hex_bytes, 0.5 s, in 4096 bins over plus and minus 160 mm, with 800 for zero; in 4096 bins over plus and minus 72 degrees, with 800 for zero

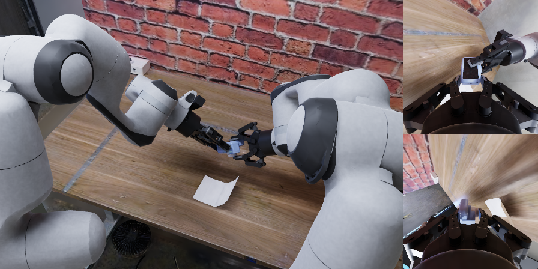R 107 834 785, -72 58 38, 21 70 -68, 46. L 59 826 781, 79 59 -19, 38 -70 -61, 50. Camera 981, 0 70 71, 100 0 0

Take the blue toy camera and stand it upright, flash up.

804802803800800800EDB7F57FC80E7FF80B801000
